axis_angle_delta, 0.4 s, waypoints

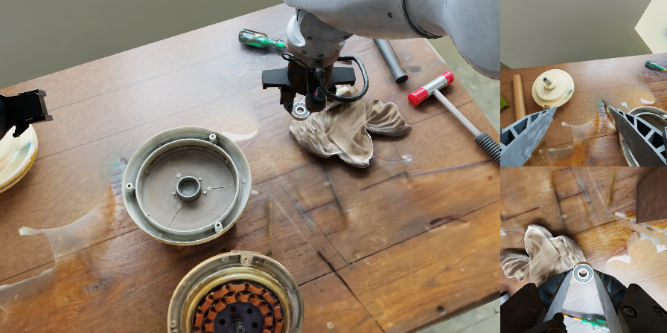R 503 -231 96, 2 4 -100, 33 94 5, 31. L 551 184 246, 52 -11 -84, -17 -98 3, 83. Camera 103 40 791, 43 -19 -88, -40 -91 0

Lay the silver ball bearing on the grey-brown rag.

right position: -1.1 -7.7 -4.0; rotation: -0.39 0.25 -0.88 6.6; gripper: 2.0
